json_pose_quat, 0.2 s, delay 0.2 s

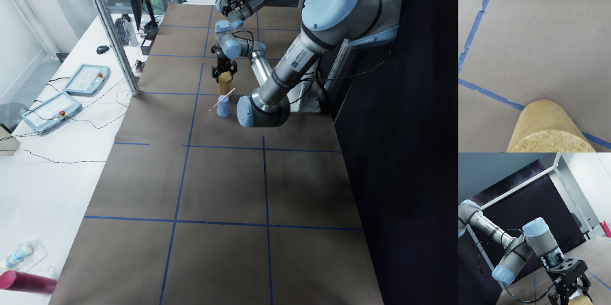R 396 -333 346, 2 100 0, 86 -2 -50, 87. L 433 0 121, 0 -1 -100, -92 -39 1, 83. Camera 372 1118 1010, 2 -57 -82, -100 -3 1
{"right": {"position": [0.396, -0.333, 0.346], "rotation": [0.609, -0.617, -0.349, -0.356], "gripper": 0.087}, "left": {"position": [0.433, 0.000, 0.121], "rotation": [0.004, 0.834, -0.552, 0.000], "gripper": 0.083}}

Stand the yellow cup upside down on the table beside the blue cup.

{"right": {"rotation": [0.610, -0.617, -0.348, -0.357], "gripper": 0.088}, "left": {"position": [0.431, -0.001, 0.104], "rotation": [0.003, 0.835, -0.549, -0.003], "gripper": 0.088}}
